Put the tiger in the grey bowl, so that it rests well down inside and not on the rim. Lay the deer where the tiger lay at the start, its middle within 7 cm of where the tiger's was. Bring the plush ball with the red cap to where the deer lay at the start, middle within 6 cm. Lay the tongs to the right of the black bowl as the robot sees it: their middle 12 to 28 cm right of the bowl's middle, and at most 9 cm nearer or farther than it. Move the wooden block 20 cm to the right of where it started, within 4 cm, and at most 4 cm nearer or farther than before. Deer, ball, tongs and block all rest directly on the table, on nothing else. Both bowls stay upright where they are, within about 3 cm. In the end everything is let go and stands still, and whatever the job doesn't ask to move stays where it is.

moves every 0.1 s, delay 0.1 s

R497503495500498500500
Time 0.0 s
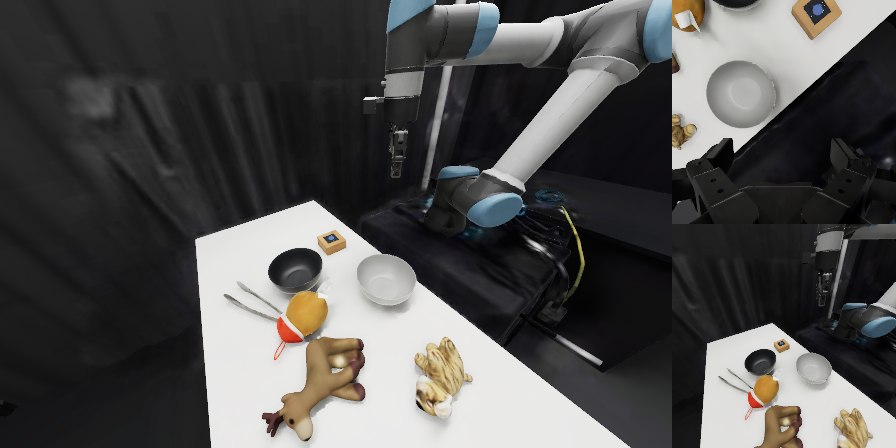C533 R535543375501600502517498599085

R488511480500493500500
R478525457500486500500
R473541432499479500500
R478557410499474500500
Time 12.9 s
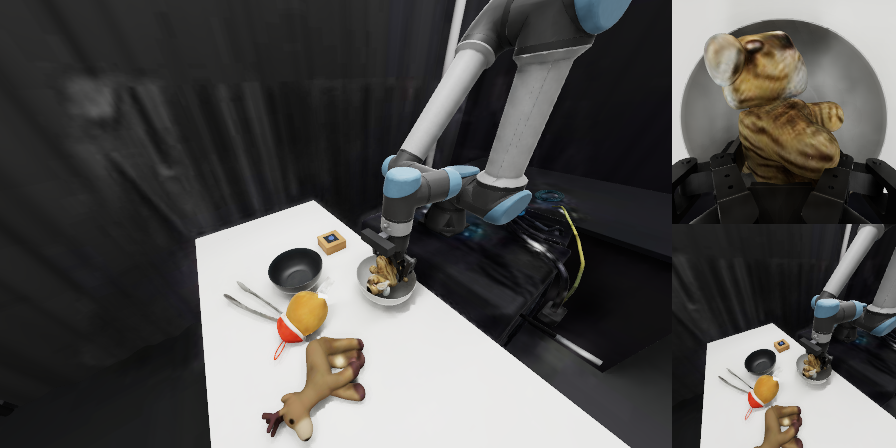C533 R534615353500600499442500582061

R500505500
R500505500
R501504500
R501504500
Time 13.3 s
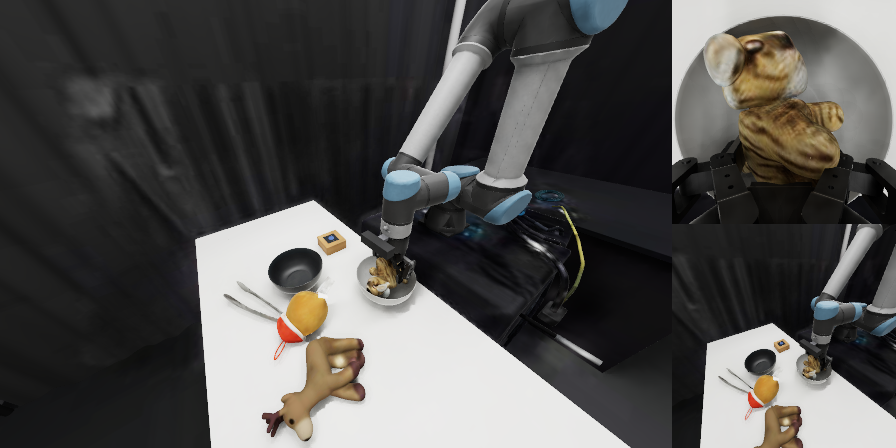C533 R534616353500600499442500582061

R501503500
R501504500
R501503500
R501504500
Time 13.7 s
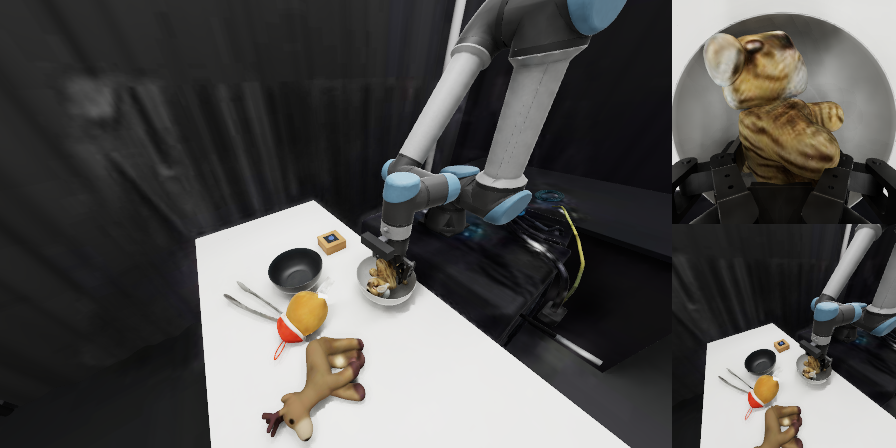C533 R534617353500600499442500582060

R500503500
R500503500
R501503500
R501503500
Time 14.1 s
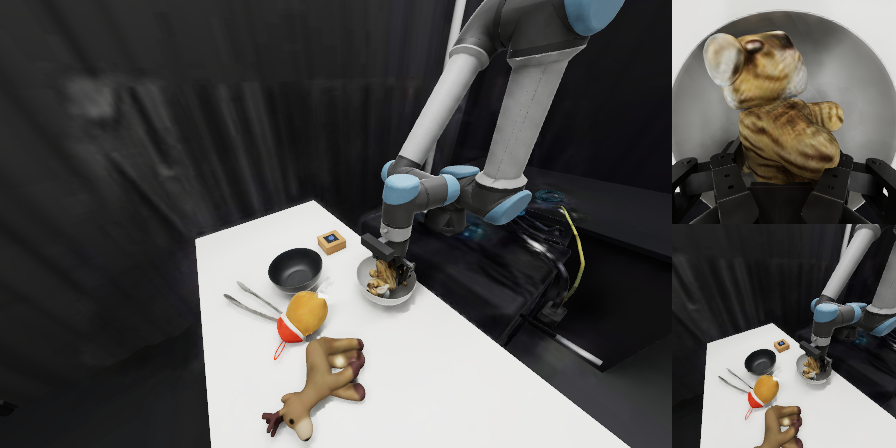C533 R534618353500600500442500582060

R501503500
R500503500
R501503500
R501502500
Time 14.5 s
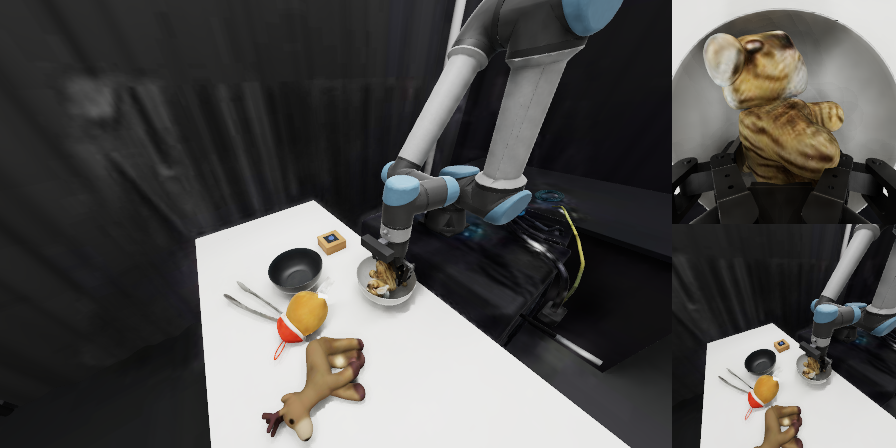C533 R534619353500600499442500582060

hold
hold
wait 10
R501501500501500500525
R501501500501500500525
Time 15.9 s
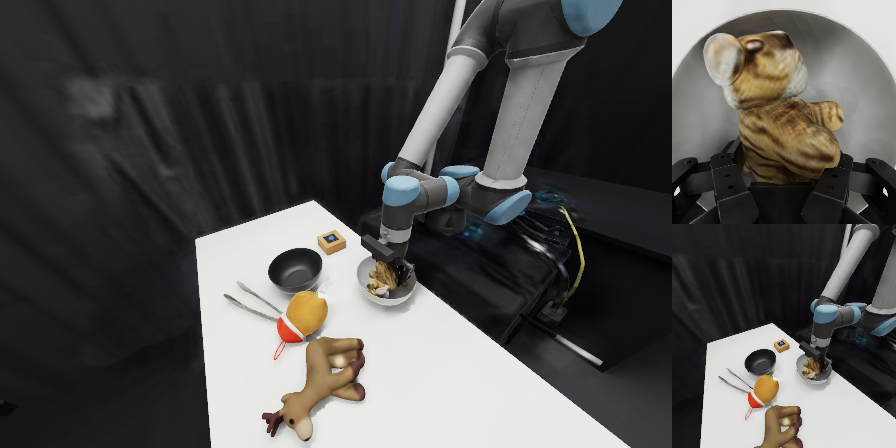C533 R534619353500600499442500582060

R501501500501500499525
R501501500500500499519
R501500500500500500506
hold
